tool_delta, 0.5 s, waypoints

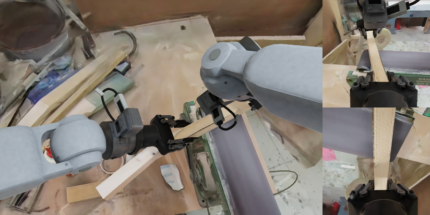R 262 573 303, 49 83 27, -49 1 87, 28. L 81 567 203, 79 55 27, 31 1 -95, 37. Camera 883, 0 90 43, 100 0 0

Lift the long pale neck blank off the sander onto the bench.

R494508492499500499472 L508497494499500500463
